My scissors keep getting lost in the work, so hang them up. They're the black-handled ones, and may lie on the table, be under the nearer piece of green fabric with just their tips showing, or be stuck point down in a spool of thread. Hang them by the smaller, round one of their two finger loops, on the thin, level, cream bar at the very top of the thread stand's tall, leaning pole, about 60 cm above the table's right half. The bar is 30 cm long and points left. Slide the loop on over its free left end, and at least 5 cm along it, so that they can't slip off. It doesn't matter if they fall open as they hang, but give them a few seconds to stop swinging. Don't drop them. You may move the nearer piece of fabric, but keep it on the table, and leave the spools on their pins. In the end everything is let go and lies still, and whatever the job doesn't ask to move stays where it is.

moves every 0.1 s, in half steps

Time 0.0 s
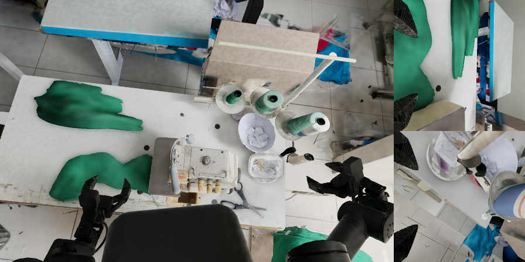C573 R630744285470582549587501550095e582670201 L439744281510558581599498489095e424656157

R504500498500498498500e503498494
R511498489499496490500e510492479
R517496476498490482500e521480455
R514496464495482476500e531468438
R505498455493476475500e540456427
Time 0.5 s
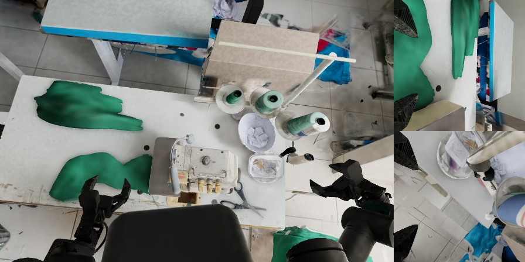C573 R632743281477585547582490557095e586666193 L439744281510558581599498489095e424656157

R482504450493472477500e545442420
R455514439492468481500e547430418
R425524424489464489500e548420422
R399532411488464497500e547412432
R382534397486468504500e544410443
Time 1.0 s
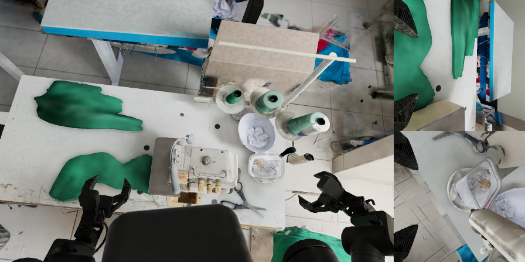C573 R616746267475589538562485577095e597648175 L439744281510558581599498489095e424656157

R372534384485472510500e539412453
R376528379483478514500e534420466
R391518388483484514500e528432477
R415510409487488512500e521446486
R449504439493492507500e513468492
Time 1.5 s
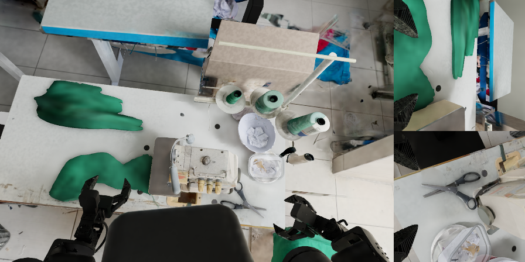C573 R590751243461589524551499586095e604632168 L439744281510558581599498489095e424656157

R479502472e506486495
R493500493
hold
hold
hold
R490506503498500498460
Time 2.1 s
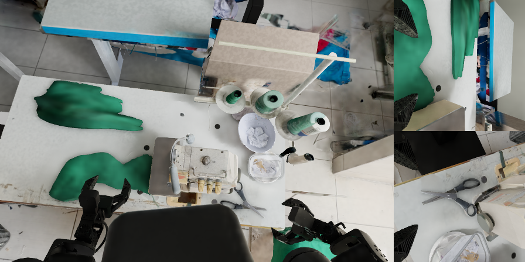C573 R588752241461589522550500587093e605631168 L439744281510558581599498489095e424656157

R481512508498498496460
R474514515500496498460
R476514517500498498476
R478514515498498496492
R476512515
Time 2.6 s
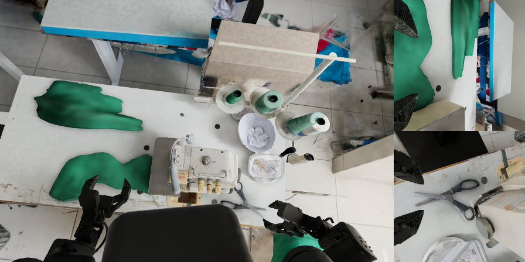C573 R583755243463591519548501587050e605634170 L439744281510558581599498489095e424656157

R476514517500496496500
R478516515
R474514517500496498500
R478514515498498496500
R476512517500498496500
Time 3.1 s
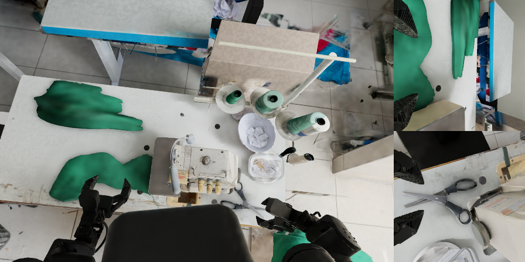C573 R577760246467593517546501589050e604639173 L439744281510558581599498489095e424656157

R476512515
R479512512500498498500
R485514510
R485512510
R491514507500500500500
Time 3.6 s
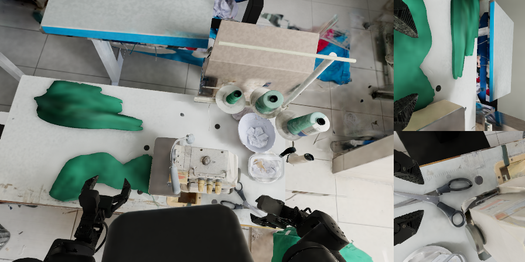C573 R573763248467593516545500589050e603642175 L439744281510558581599498489095e424656157

R493514507
R493512507500500498500
R493510505
R491508505
R494510505498500498500
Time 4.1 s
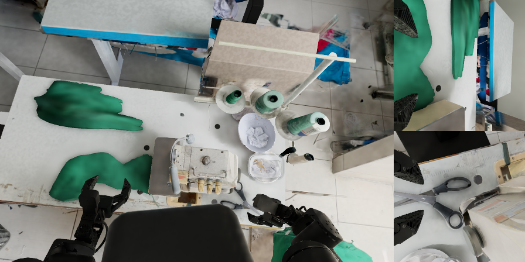C573 R571765249469594515544500590050e602645177 L439744281510558581599498489095e424656157

R494510505
R493508507
R494508503
R496508502
R498506502
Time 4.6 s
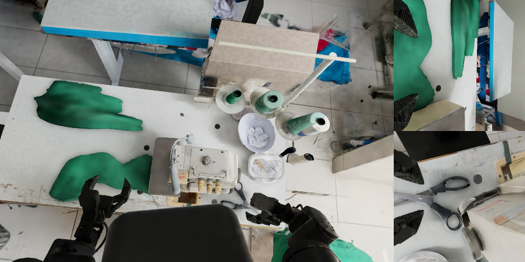C573 R570767249469594515544501590050e601647178 L439744281510558581599498489095e424656157

R498506502
R496508502
R496510502
R496510504
R496510504
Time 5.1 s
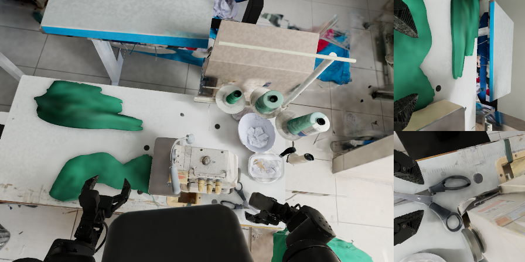C573 R570769250469594515544501590050e601648179 L439744281510558581599498489095e424656157

R496506502
hold
hold
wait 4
R500504500500500500485
R500508500500498500485
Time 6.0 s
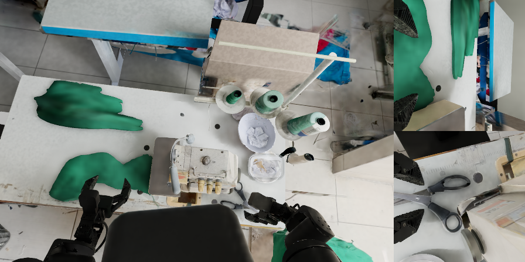C573 R569770250469594515544501590043e600649179 L439744281510558581599498489095e424656157

R500508500500500500489
R502504502500500500460
R500502500500500500463
R500498498500500500473
R502496498500500500477
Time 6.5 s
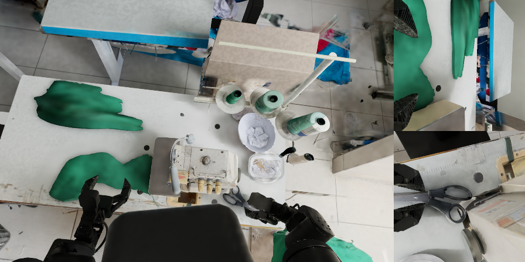C573 R569770250469594515544500590024e600649179 L439744281510558581599498489095e424656157

R502496498500500500477
R502496500500500500477
hold
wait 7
R509494495
R519488490
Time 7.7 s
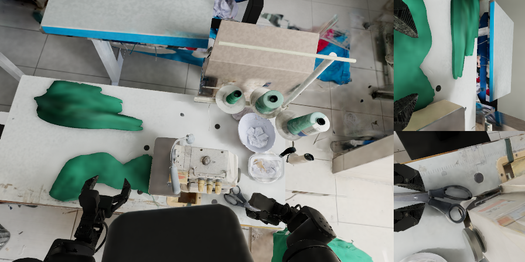C573 R571769249469594515544500590024e601648178 L439744281510558581599498489095e424656157

R521486490
R517482490
R515478490
R515476490500500502490
R515476490
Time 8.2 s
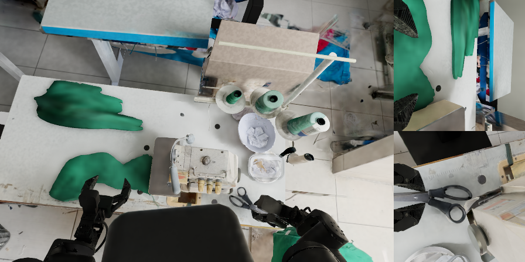C573 R575763247468594515544500590024e603642176 L439744281510558581599498489095e424656157

R513482492
R507480495500498502490
R504474496502498504490
R506472497
R505472493500500504490
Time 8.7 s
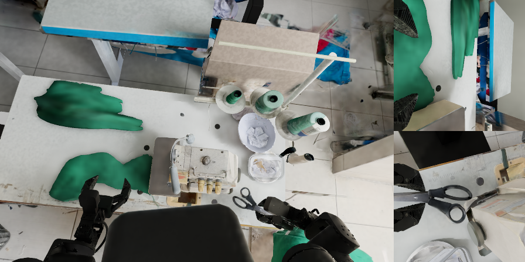C573 R577757247466593516544501590024e605638173 L439744281510558581599498489095e424656157

R506472495
R508472497500500502490
R504476498
R502478498502500502490
R500474498
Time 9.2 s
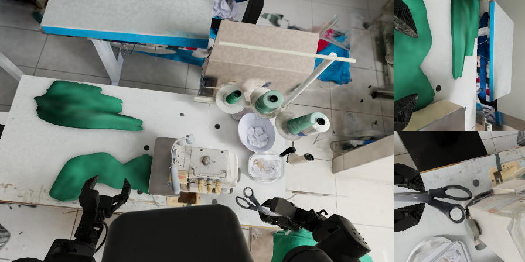C573 R578750246464592517544501590024e606633171 L439744281510558581599498489095e424656157

R500472498502500504490
R498472498
R500472496500502504490
R498470498
R500472498500500504490
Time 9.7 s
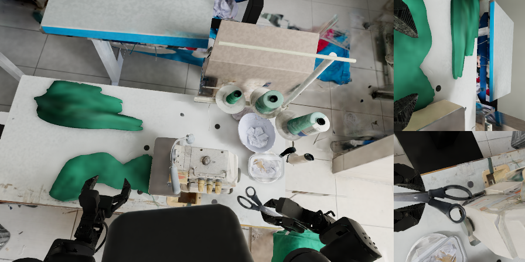C573 R577743246461590518544501590024e606629168 L439744281510558581599498489095e424656157

R500478498
R498480500502500502490
R492474501
R490472501502502504490
R492472501503502506490
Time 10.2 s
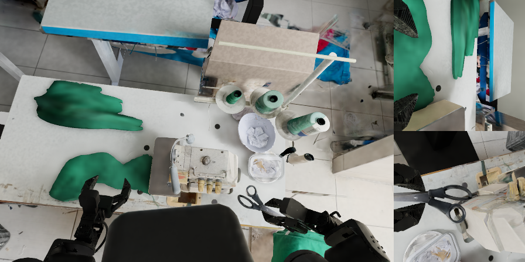C573 R576736247458589519544501590024e605626166 L439744281510558581599498489095e424656157

R492474501
R492474503500500504490
R492472503
R496480502
R492482503502500502490
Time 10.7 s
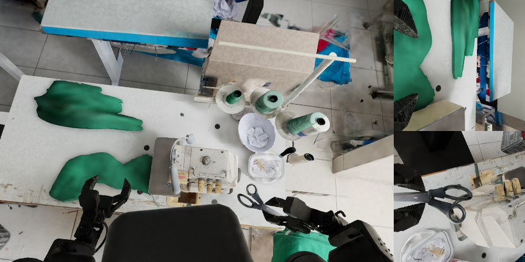C573 R574730248456588520543502590024e604623164 L439744281510558581599498489095e424656157

R488478503502500504490
R484476504502502504490
R484476504502502504490
R486476504501500506490
R489476505
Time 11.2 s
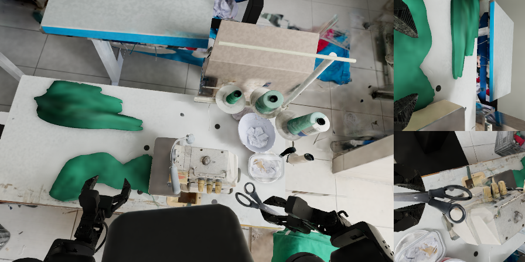C573 R570724249453586521543502590024e603622162 L439744281510558581599498489095e424656157

R487474508502500504490
R487478506
R488480503502502502490
R486478504502502504490
R486476504
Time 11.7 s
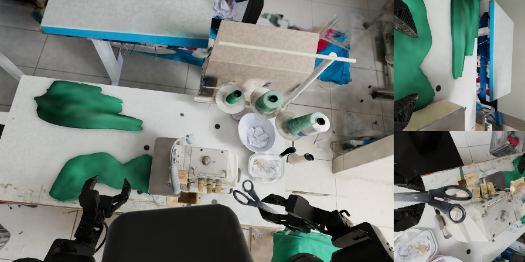C573 R567718250450584522544502590024e602621160 L439744281510558581599498489095e424656157

R487476506502500504490
R485476506
R487476506502500504490
R485474506
R489480505502502504490
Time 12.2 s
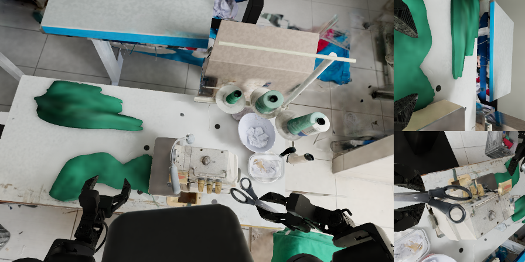C573 R563712251448582523543502590024e601620159 L439744281510558581599498489095e424656157

R487480506
R489478505500500504490
R485474506
R487476508502500504490
R485474508
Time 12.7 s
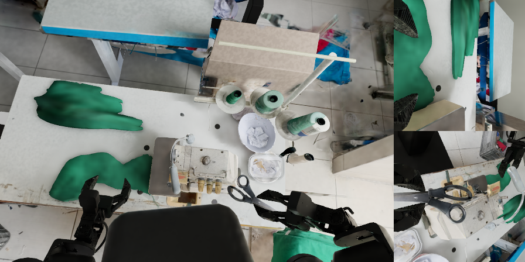C573 R559706253445580524543503590024e600619158 L439744281510558581599498489095e424656157

R487476508502502504490
R485474506
R488480503502500504490
R489480505
R489478507502502504490
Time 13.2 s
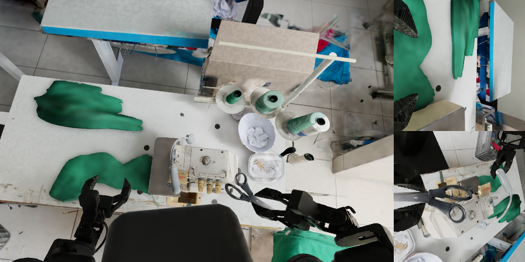C573 R556700254442578525543503590024e599619157 L439744281510558581599498489095e424656157

R485474510503502506490
R487476510
R487476512502500504490
R485474512505500506490
R487476512
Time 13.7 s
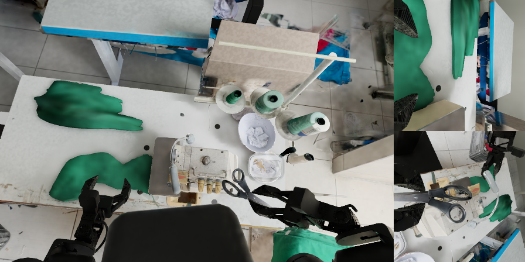C573 R552694256439575526543503590024e598620157 L439744281510558581599498489095e424656157

R489480509502500504490
R487480512503500506490
R488480515505500506490
R486478518505500506490e507504507
R486478518503500508490e509504509
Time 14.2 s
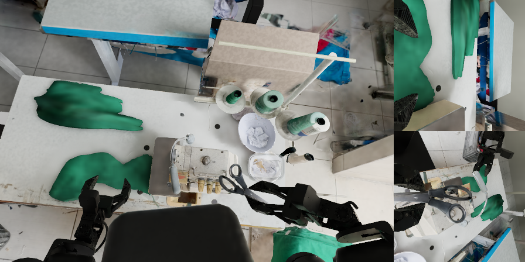C573 R548689259435571528543504590024e599622158 L439744281510558581599498489095e424656157

R486480518503500506490
R486480518505500506490
R484476518505500507490
R490482515505500506490
R492486517504500504490
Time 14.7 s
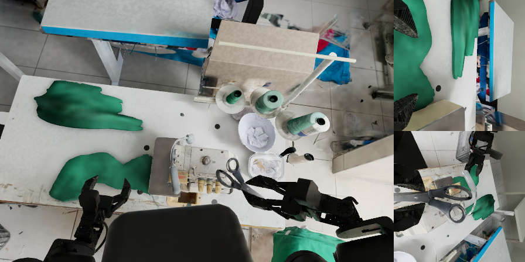C573 R545684262432567529543504590024e600624160 L439744281510558581599498489095e424656157

R488484519505500507490
R484482522505500509490
R484484522505500509490e516508518
R487484524505500507490e518506520
R488484519503500508490
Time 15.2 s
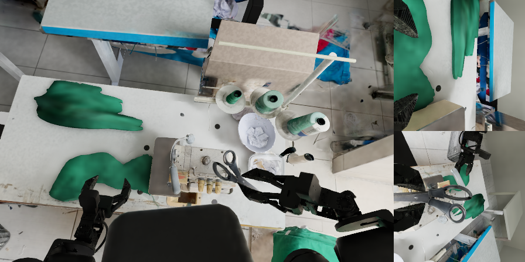C573 R541680267427560531542504591024e602627163 L439744281510558581599498489095e424656157

R489484523503500508490
R490488519503500506490
R488486519505500507490
R486484522505500509490
R487484524505500509490
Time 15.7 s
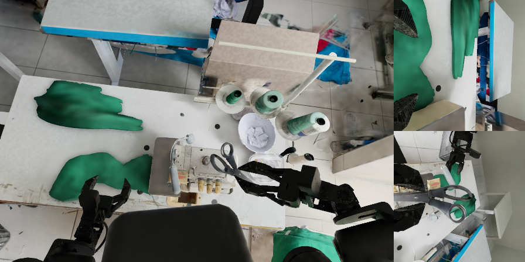C573 R537676271422554533541504591024e604631167 L439744281510558581599498489095e424656157

R487484524505500507490e514506521
R487484524503500508490e514506521
R486484520503500510490
R487484524505500509490
R488486519505500507490
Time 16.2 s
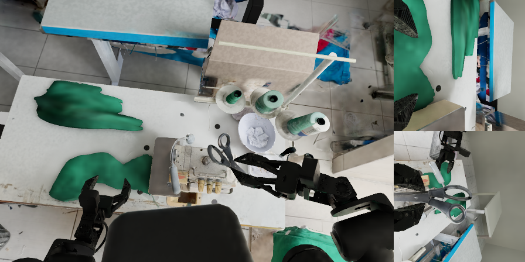C573 R534672277419547534541505591024e606634171 L439744281510558581599498489095e424656157

R488486519505500507490
R486484522503500510490
R487484524503500510490e513506523
R487484524505502507490e512506521
R486484522505500507490
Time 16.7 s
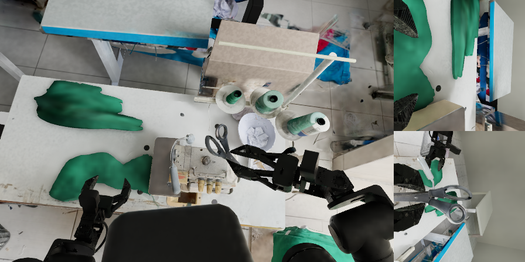C573 R530668282416540536541505591024e608636175 L439744281510558581599498489095e424656157

R484482522505500509490
R487484524505500509490
R488486517503500508490
R488486519503500508490
R486484522503500508490
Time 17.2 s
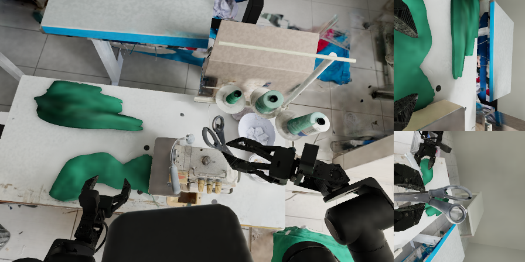C573 R527664286413532537540505591024e608640180 L439744281510558581599498489095e424656157

R487482524505500509490
R487482524505500509490
R487484524503500510490
R484482522505500509490
R487482524505500509490
